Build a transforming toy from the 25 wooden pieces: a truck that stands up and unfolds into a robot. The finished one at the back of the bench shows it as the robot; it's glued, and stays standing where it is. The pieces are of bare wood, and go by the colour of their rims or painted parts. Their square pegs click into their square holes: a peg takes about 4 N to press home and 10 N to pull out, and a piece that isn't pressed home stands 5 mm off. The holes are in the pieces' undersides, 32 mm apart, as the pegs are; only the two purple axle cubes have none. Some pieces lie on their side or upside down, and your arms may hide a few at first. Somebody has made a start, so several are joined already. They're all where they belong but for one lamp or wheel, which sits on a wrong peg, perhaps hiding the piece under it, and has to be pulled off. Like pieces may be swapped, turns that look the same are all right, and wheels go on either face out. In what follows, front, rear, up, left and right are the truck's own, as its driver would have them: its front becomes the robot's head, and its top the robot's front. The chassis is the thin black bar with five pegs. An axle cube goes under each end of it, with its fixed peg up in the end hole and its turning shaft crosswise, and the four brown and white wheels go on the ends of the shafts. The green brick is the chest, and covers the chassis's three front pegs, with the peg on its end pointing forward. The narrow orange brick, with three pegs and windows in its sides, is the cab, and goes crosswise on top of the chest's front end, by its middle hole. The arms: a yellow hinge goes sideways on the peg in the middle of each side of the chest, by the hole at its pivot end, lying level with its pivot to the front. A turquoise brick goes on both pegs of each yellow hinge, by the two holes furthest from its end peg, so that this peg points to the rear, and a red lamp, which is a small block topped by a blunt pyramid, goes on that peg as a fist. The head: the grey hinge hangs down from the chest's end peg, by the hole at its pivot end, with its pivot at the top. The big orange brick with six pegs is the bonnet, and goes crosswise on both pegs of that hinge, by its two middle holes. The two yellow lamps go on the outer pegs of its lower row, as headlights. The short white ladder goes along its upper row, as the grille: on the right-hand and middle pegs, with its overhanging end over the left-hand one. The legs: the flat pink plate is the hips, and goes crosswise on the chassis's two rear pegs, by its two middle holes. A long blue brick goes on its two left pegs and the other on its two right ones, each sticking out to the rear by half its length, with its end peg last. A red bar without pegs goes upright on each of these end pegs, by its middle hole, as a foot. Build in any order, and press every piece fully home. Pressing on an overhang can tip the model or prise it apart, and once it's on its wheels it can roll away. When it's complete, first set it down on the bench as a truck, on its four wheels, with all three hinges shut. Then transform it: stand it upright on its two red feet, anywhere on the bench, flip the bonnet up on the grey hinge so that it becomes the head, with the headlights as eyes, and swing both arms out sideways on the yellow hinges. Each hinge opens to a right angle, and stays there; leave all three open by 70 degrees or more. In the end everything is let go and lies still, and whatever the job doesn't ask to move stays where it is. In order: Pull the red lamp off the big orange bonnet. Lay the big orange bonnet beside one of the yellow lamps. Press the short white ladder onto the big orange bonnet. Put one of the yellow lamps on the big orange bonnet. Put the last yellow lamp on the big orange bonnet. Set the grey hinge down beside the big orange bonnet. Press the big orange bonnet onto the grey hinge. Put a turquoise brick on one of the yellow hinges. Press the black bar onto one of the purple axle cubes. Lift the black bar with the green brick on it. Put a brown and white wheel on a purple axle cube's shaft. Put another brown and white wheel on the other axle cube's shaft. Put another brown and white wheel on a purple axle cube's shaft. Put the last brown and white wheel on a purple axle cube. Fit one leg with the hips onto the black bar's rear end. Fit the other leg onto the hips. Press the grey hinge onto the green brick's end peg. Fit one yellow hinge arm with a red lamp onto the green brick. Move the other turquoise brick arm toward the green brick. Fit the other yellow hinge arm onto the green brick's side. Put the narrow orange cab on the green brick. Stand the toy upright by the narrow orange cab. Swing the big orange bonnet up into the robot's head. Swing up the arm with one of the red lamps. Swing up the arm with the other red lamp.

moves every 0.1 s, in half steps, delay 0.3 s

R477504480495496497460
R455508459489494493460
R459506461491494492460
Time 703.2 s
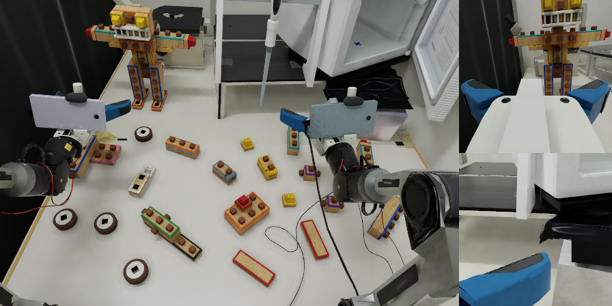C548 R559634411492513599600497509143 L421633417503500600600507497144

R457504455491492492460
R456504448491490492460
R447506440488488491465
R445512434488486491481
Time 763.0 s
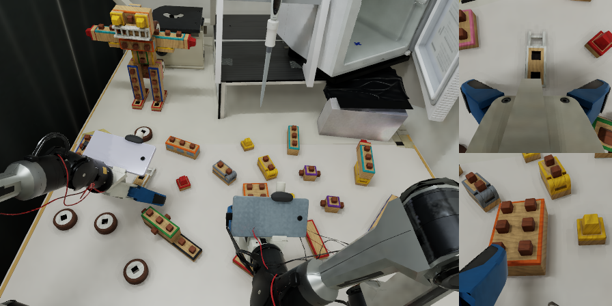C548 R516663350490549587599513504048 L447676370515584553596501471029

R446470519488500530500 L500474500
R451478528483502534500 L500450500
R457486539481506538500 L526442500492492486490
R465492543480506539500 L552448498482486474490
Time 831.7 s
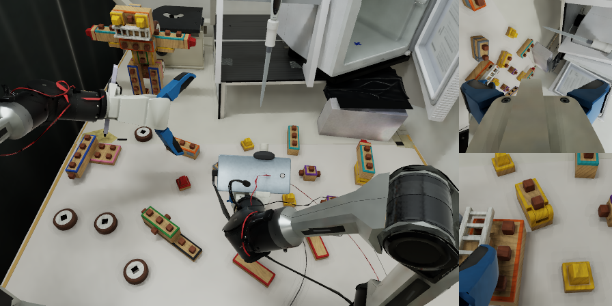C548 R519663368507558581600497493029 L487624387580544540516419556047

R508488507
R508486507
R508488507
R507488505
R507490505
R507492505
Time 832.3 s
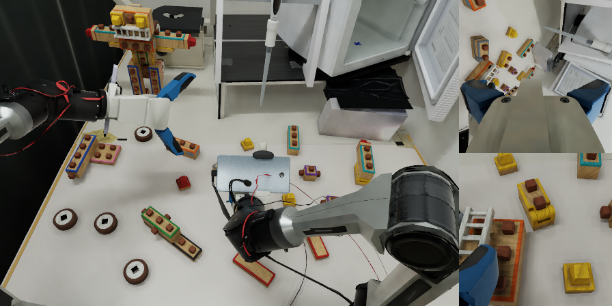C548 R518663368507559581600496495029 L487624387580544540516419556047

R507492505
R504494505
R501496502
hold
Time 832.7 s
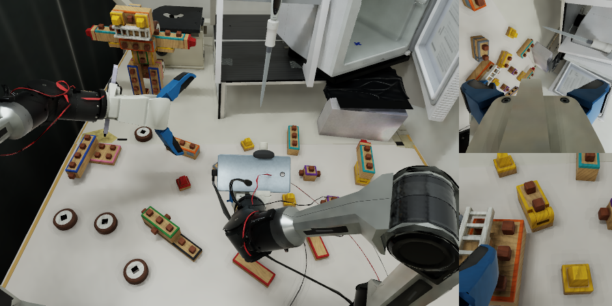C548 R519663368507558581600496494029 L487624387580544540516419556047

hold
hold
hold
R499470498
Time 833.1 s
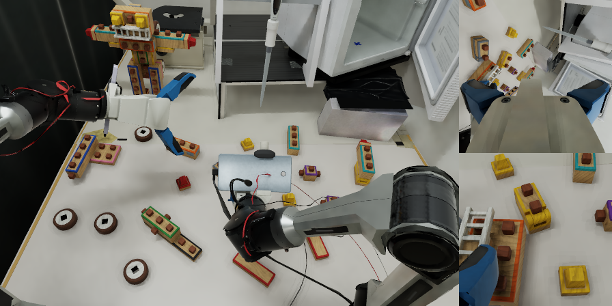C548 R519662369508558581600495494029 L487624387580544540516419556047

R498438497
R484432477498496501490
R470442452496492501490
R464462442493490501490
R450490446494490502490
R437512453498492504490
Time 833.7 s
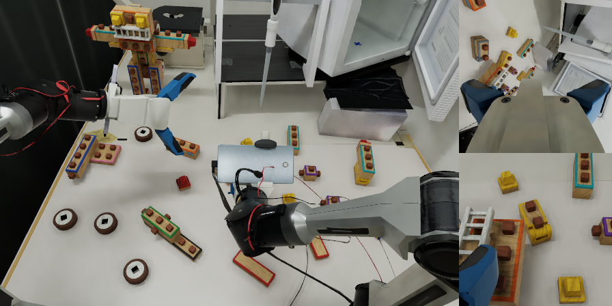C548 R518653367506556582600495496029 L487624387580544540516419556047

R436522461499494506490
R441536467499498506490
R451538473501498504490
R458536479
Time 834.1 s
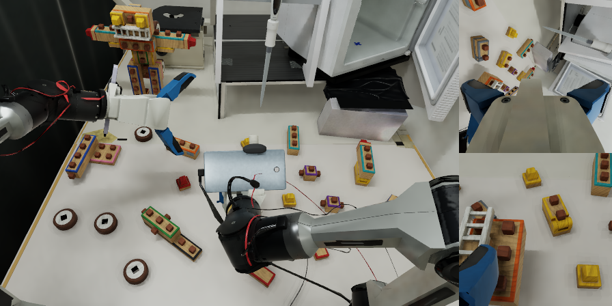C548 R510650359501557582600495502029 L487624387580544540516419556047

R469534486
R479532493
R486530496
R488528497
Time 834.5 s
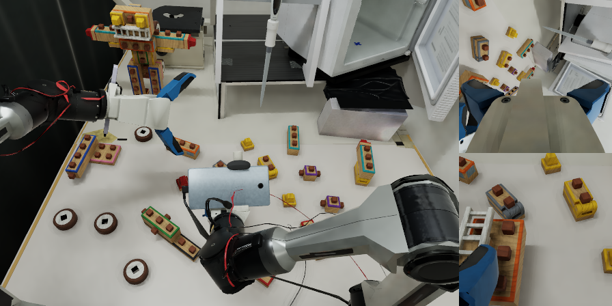C548 R503655355499557582600497504029 L487624387580544540516419556047

R489528496
R492532493
R492534493
R492536493
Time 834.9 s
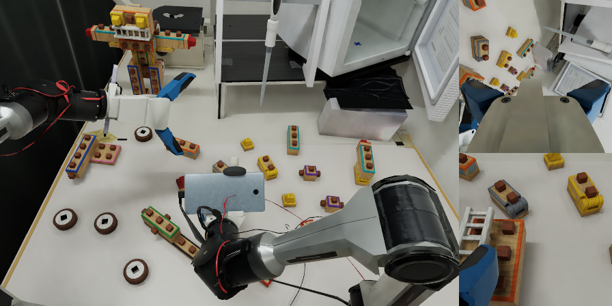C548 R502658355500556583600498502029 L487624387580544540516419556047

R492528493
R494522492
R495518494
R495518494
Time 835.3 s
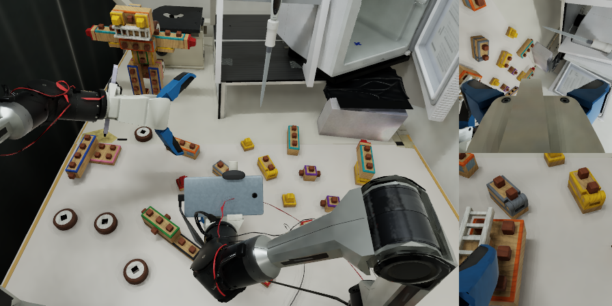C548 R502661355500555583600498502029 L487624387580544540516419556047

R495518494
R495518494
R496514495
R498510497
R499504498
